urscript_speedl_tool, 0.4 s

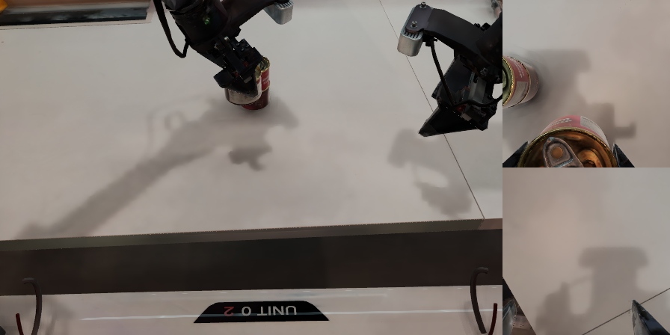R 219 365 430, -37 91 17, 44 1 90, 75. L -24 369 512, 38 91 18, 42 0 -91, 52. Camera 479, -2 73 68, 100 3 0

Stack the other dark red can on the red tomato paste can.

speedl(in_tool([0.000, 0.000, 0.000, 0.00, 0.00, 0.00]), a=5) # right
rq_move(35) # right
speedl(in_tool([0.106, -0.162, 0.053, 0.00, -0.01, -0.01]), a=5) # left
rq_move(150) # left
